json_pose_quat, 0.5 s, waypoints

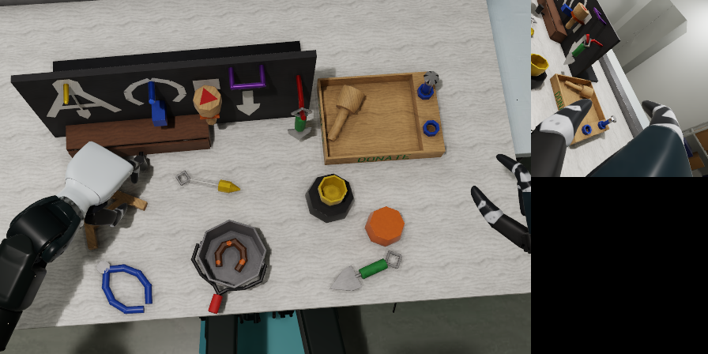R 443 -318 259, 76 63 -14, 48 -40 78, 56, tips -5 54 202, 1 123 199, -12 80 139, -35 88 135, -57 99 133. L 500 240 82, -8 -19 -98, 91 -40 0, 37, tips -16 78 182, -7 167 173, 5 111 123, 28 117 119, 51 127 115. Camera 150 28 1231, 30 -2 -95, -6 -100 0
{"right": {"position": [0.443, -0.318, 0.259], "rotation": [0.071, 0.526, 0.541, 0.653], "gripper": 0.056, "thumb": [-0.005, 0.054, 0.202], "index": [0.001, 0.123, 0.199], "middle": [-0.012, 0.080, 0.139], "ring": [-0.035, 0.088, 0.135], "little": [-0.057, 0.099, 0.133]}, "left": {"position": [0.500, 0.240, 0.082], "rotation": [0.059, 0.833, 0.542, -0.089], "gripper": 0.037, "thumb": [-0.016, 0.078, 0.182], "index": [-0.007, 0.167, 0.173], "middle": [0.005, 0.111, 0.123], "ring": [0.028, 0.117, 0.119], "little": [0.051, 0.127, 0.115]}}

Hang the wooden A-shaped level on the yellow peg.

{"right": {"gripper": 0.062, "index": [0.001, 0.122, 0.199]}, "left": {"position": [0.498, 0.234, 0.024], "rotation": [0.061, 0.831, 0.546, -0.086], "gripper": 0.043, "thumb": [-0.016, 0.078, 0.183], "index": [-0.007, 0.166, 0.173]}}
